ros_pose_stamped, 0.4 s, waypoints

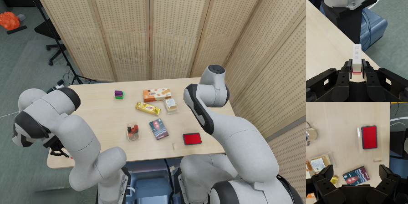R 330 -251 321, 1 2 -100, -100 1 -1, 85. L 142 546 73, -43 -54 -73, -79 61 2, 17. Camera -154 20 1131, 55 -2 -84, -1 -100 2
right_pose: {position: {x: 0.3298, y: -0.2508, z: 0.3212}, orientation: {x: -0.702, y: 0.712, z: 0.002, w: 0.011}}
right_gripper: {position: 0.0850}
left_pose: {position: {x: 0.1417, y: 0.5456, z: 0.0733}, orientation: {x: 0.413, y: -0.832, z: 0.157, w: 0.334}}
left_gripper: {position: 0.0168}

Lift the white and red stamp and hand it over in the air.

left_pose: {position: {x: 0.1544, y: 0.5207, z: 0.1494}, orientation: {x: 0.429, y: -0.825, z: 0.169, w: 0.327}}
left_gripper: {position: 0.0002}
